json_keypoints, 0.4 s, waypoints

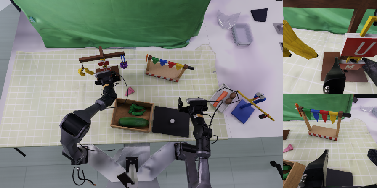R 255 -313 194, 83 -1 -56, -1 -100 1, 96. L 459 142 94, 85 15 -50, 18 -98 1, 55. Camera 22 1 1045, 30 -7 -95, -4 -100 6
{"right": {"points": [156.2, -311.2, 262.0, 255.7, -254.5, 193.8, 255.0, -370.5, 195.1]}, "left": {"points": [357.1, 124.0, 154.0, 466.3, 105.2, 94.5, 452.4, 179.3, 93.4]}}

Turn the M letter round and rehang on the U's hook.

{"right": {"points": [156.1, -311.4, 262.1, 255.5, -254.2, 193.7, 255.0, -371.3, 195.2]}, "left": {"points": [358.5, 124.1, 147.0, 466.6, 110.2, 87.2, 455.1, 174.3, 87.0]}}
